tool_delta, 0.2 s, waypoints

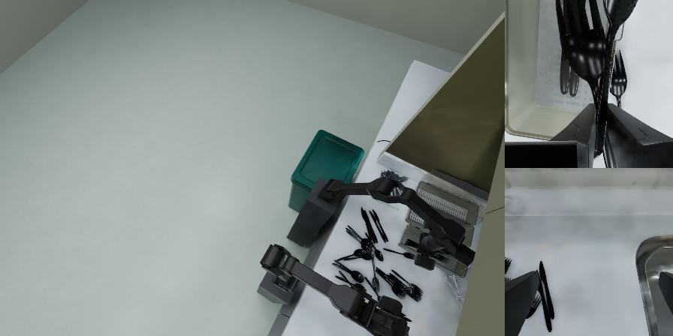R 425 981 -103, 66 63 -41, -53 0 -85, 85. L 689 1154 201, 14 99 3, -41 9 -91, 6. Camera 1263, 0 90 44, 100 0 0

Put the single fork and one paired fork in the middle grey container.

R500500500500500500500 L521437500507501502494
